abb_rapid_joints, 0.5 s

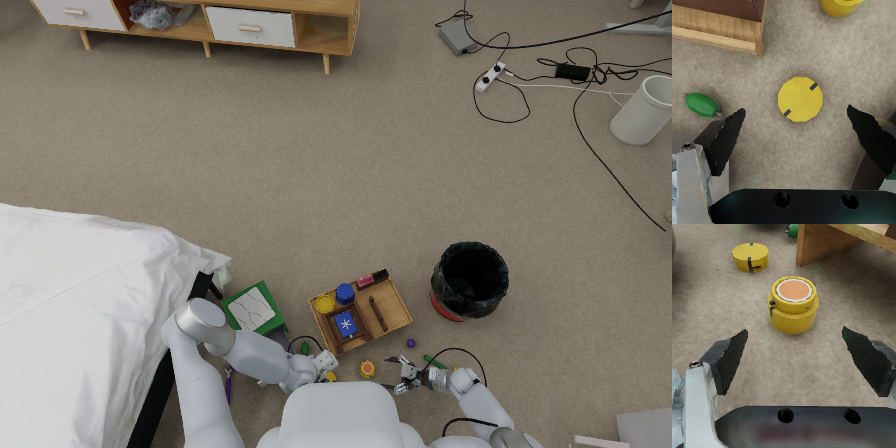R joints -59 51 -7 58 13 33 -45, 293 -162 43, 23 83 -50, 96 -27 0, 85. L joints -18 -68 111 -104 -97 15 -31, 285 49 99, 14 -22 -97, -85 -53 0, 90. Camera 46 -5 1562, 50 0 -87, -3 -100 -1
T_ROB_R: MoveAbsJ [-59.1,50.6,-7.4,58.4,13.1,33.1,-45.2], vmax, fine, tool0;
T_ROB_R: g_MoveTo 85.3;
T_ROB_L: MoveAbsJ [-18.2,-67.7,111.1,-103.8,-97.4,15.1,-31.3], vmax, fine, tool0;
T_ROB_L: g_MoveTo 90.4;

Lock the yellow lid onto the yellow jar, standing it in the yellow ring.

T_ROB_R: g_MoveTo 86.0;
T_ROB_L: MoveAbsJ [-15.2,-67.5,111.5,-102.9,-96.0,13.6,-32.3], vmax, fine, tool0;
T_ROB_L: g_MoveTo 90.2;
